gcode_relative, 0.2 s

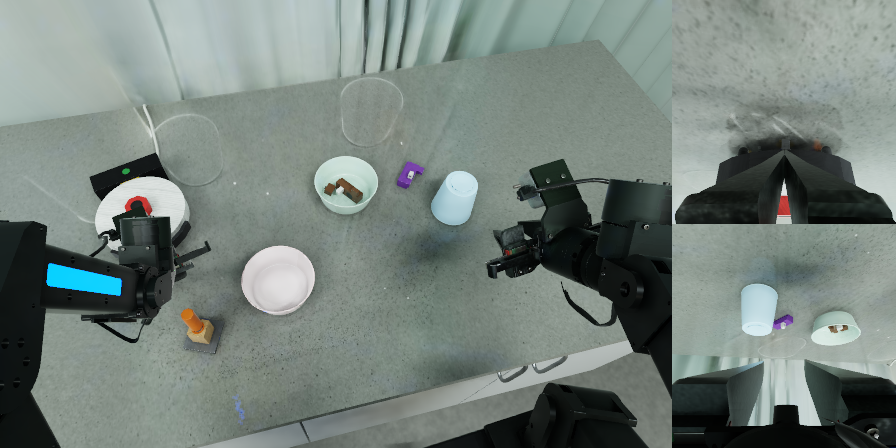R 247 -296 213, 71 6 -70, -9 100 -1, 36. L 419 213 41, 60 14 -79, -22 98 1, 0. Camera 28 15 713, 50 -15 -85, -26 -96 1

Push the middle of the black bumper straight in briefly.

T1 G91 G1 X0.0 Y0.0 Z0.0 A0.0 B0.0 C0.0 S36.2
T2 G91 G1 X-5.8 Y-0.8 Z7.6 A0.0 B0.1 C0.0 S0.0
